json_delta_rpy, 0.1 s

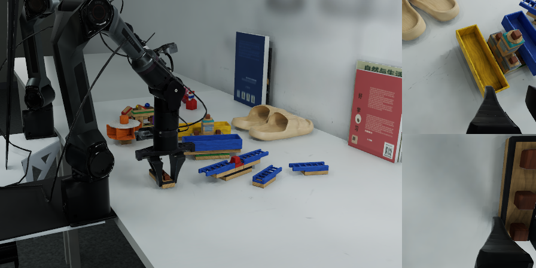R 191 -246 19, 1 -1 -100, 100 -2 1, 31. L 340 51 157, 48 -47 -74, -65 -76 5, 38. Camera -200 -1169 451, 44 84 -30, 89 -46 1

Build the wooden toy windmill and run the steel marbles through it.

{"right": {"grip": 0.00}}
